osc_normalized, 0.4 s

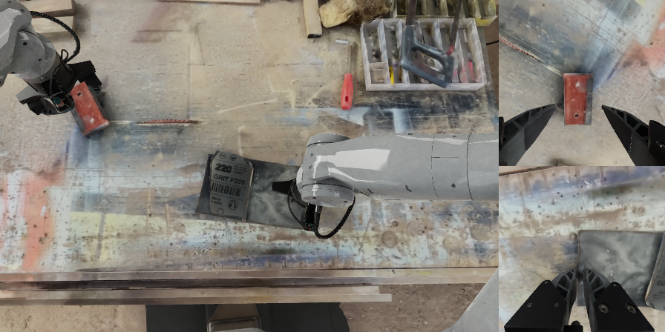R 284 -170 13, 0 0 -100, 21 98 0, 8. L 517 301 59, 0 0 -100, -42 91 1, 78. Camera 150 -29 839, 25 -3 -97, -8 -100 2

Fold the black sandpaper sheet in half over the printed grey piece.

[0.003, 0.004, 0.069, 0.000, -0.004, 0.001, 1.00, 0.000, 0.000, 0.000, 0.000, 0.000, 0.000, -0.99]
